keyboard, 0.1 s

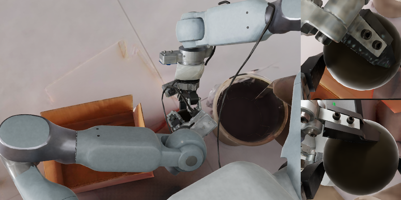R 115 1130 216, 0 63 -78, -24 75 61, 91. L 108 1130 216, 9 92 38, 69 21 -69, 87. Camera 1446, 0 97 25, 100 0 0

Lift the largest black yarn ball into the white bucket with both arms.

R> r2 w1 x39 L> r2 w1 x40
